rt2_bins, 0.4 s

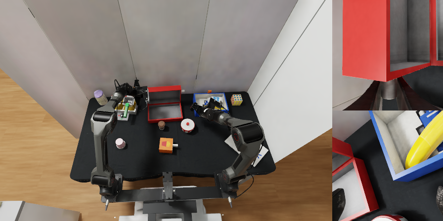R 404 -203 116, 63 20 -75, -31 -83 -47, 99. L 551 151 124, 49 -36 -80, -86 -5 -50, 16. Camera -199 -4 1042, 55 1 -83, -3 -100 -3

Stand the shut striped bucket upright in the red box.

0 96 143 122 99 103 151 0 128 128 128 128 128 128 255
